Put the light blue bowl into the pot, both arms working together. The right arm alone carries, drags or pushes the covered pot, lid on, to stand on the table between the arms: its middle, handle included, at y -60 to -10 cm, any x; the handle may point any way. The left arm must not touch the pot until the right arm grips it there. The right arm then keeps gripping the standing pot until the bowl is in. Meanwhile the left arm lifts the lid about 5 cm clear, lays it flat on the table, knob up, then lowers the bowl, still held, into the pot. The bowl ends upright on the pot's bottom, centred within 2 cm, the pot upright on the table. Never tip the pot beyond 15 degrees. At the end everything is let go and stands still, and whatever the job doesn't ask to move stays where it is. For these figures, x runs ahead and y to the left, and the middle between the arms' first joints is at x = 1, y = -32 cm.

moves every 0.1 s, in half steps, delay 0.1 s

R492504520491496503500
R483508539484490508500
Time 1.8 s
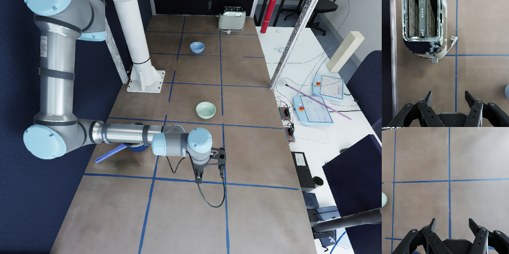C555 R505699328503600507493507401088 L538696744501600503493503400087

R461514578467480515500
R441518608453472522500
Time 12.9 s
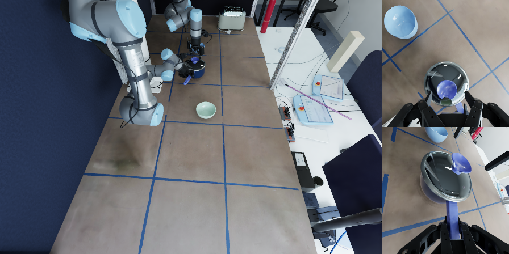C555 R497731531554580525584451477028 L503711563500600499574499433087

L499538503500500500486
L498518501500500500460
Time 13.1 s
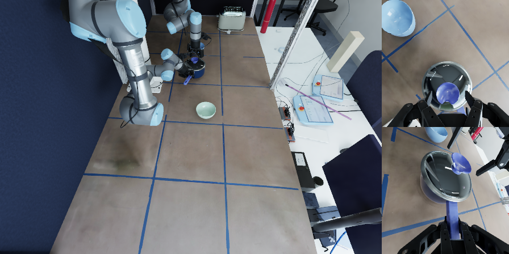C555 R497731531554580525584451477028 L503715563500600499574499433087

L498504501500500500460
L498500501500500500460
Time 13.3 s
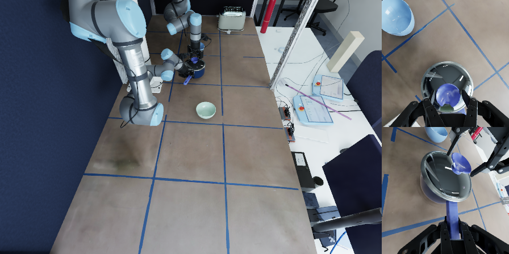C555 R497731531554580525584451477028 L503716563500600499574499433074

L499498503500500500460
L500498500500500500460
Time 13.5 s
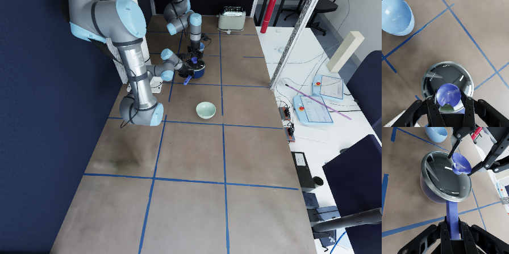C555 R497732531554580525584451477028 L503717564500600499574499433063

L500498500500500500460
L500476500500500500460
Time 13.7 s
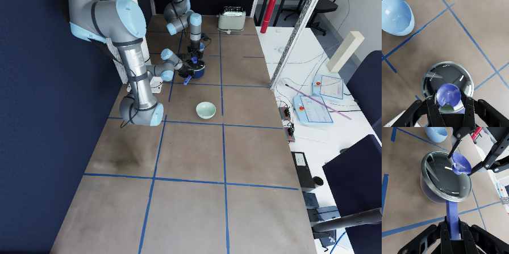C555 R497732531554580525584451477028 L503716564500600499574499433063

L500454500
L498412501
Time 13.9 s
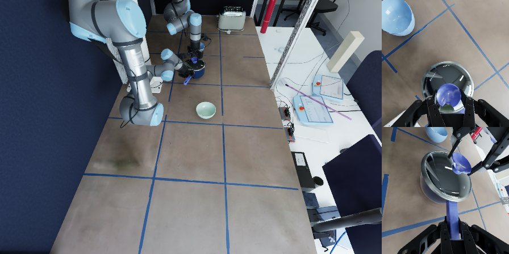C555 R497732531554580525584451477028 L503716564500600499574499433063

L499378503
L481378519
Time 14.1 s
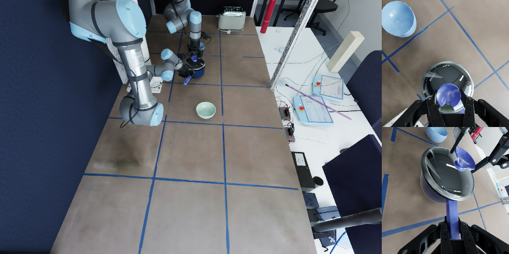C555 R497732531554580525584451477028 L503712564500600499574500433063

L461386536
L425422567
